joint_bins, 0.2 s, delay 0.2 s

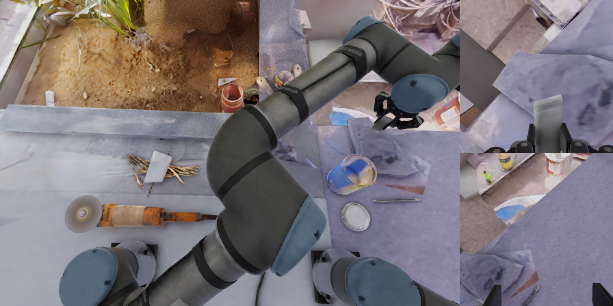R joints -118 -53 -112 -76 83 15, 223 -611 432, 35 -33 -88, -70 -71 -2, 88. L joints -141 -149 -30 -89 90 -4, 442 -449 141, 1 -3 -100, -73 -68 1, 27. Camera 76 2 767, 37 3 -93, 4 -100 -1

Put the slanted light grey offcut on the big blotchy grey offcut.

128 128 128 128 128 128 255 128 123 129 129 129 128 0
